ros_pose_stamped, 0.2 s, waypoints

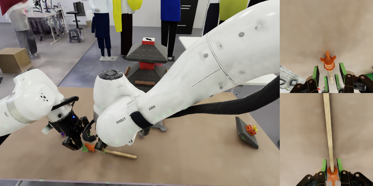R 280 163 37, 1 18 -98, -99 16 2, 25. L 291 229 39, -7 -43 -90, 99 -17 0, 50. Camera -101 18 577, 82 1 -57, 3 -100 2
right_pose: {position: {x: 0.2804, y: 0.1635, z: 0.0374}, orientation: {x: -0.644, y: 0.760, z: 0.064, w: 0.062}}
right_gripper: {position: 0.0254}
left_pose: {position: {x: 0.2907, y: 0.2293, z: 0.0390}, orientation: {x: 0.745, y: 0.628, z: -0.171, w: 0.147}}
left_gripper: {position: 0.0499}

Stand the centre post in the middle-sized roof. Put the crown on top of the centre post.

right_pose: {position: {x: 0.2811, y: 0.1649, z: 0.0316}, orientation: {x: -0.644, y: 0.760, z: 0.064, w: 0.063}}
right_gripper: {position: 0.0251}
left_pose: {position: {x: 0.2917, y: 0.2266, z: 0.0318}, orientation: {x: 0.745, y: 0.628, z: -0.169, w: 0.148}}
left_gripper: {position: 0.0501}
